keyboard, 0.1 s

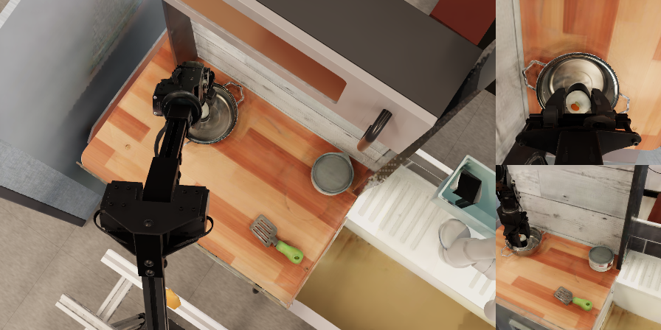R -75 1036 251, 1 100 -1, -47 0 -88, 32. Camera 1064, 0 99 16, 100 0 0

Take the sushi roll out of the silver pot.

> x14
